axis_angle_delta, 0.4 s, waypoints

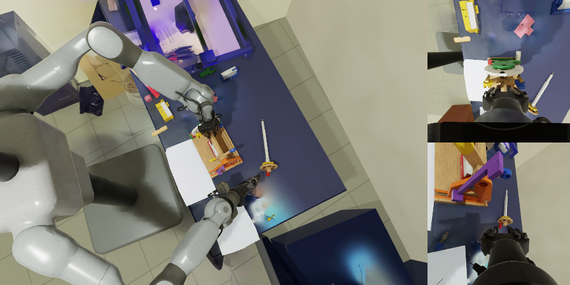R 697 -223 93, 70 26 -67, 69 -1 72, 32. L 576 7 132, 3 -25 -97, 99 11 1, 21. Camera 461 -308 1344, 9 23 -97, 93 -36 0

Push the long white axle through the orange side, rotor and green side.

right position: 5.9 0.8 -3.2; rotation: 0.28 0.13 -0.95 7.6; gripper: 3.3
left position: 0.0 0.0 0.0; rotation: -0.89 -0.41 -0.19 0.1; gripper: 0.0
